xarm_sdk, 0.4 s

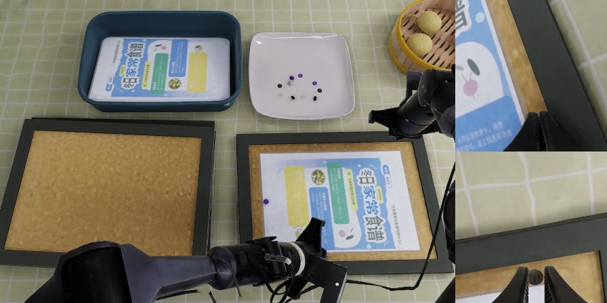R 422 -342 55, 14 -1 -99, -13 -99 -1, 9. L 171 -179 25, 20 -55 -81, -86 30 -41, 0. Camera 3 -7 866, 41 1 -91, 2 -100 0
right.set_servo_cartesian([421.9, -341.6, 54.7, -179.4, -8.1, -7.6])
right.set_gripper_position(76)
left.set_servo_cartesian([170.8, -179.1, 25.1, -153.1, -24.1, -121.1])
left.set_gripper_position(0)

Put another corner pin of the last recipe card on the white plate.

right.set_servo_cartesian([475.6, -317.4, 66.4, -179.6, -12.7, -3.7])
right.set_gripper_position(0)
left.set_servo_cartesian([170.0, -175.3, 18.1, -154.5, -23.0, -120.5])
left.set_gripper_position(4)
